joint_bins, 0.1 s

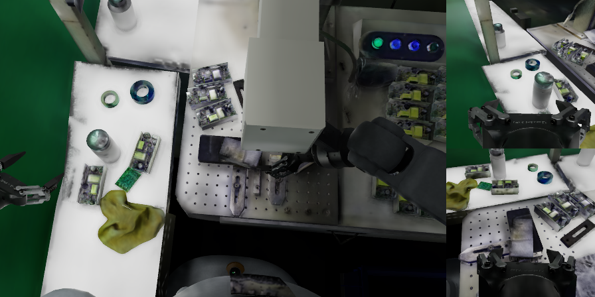R joints -21 36 -41 115 39 -41 -26, 385 -25 88, 18 62 -76, 97 -26 1, 79. L joints 110 -68 -90 -115 -13 29 69, 303 454 144, 74 -32 -59, -40 -92 0, 102. Camera 95 44 973, 31 3 -95, 8 -100 0

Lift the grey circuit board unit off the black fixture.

126 137 124 120 126 130 132 191 133 131 129 128 121 127 122 255
